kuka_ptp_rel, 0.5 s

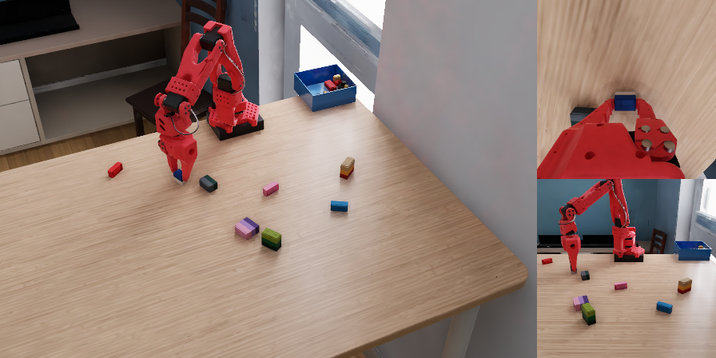R joints 55 10 20 59 -101, -165 -109 22, -1 -1 -100, -36 93 -1, 23. Camera -429 -1102 857, 32 70 -64, 91 -41 0

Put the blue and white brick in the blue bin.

PTP_REL {A1 -1.81, A2 -6.75, A3 -4.65, A4 10.47, A5 0.75}
GRIP(0.0)
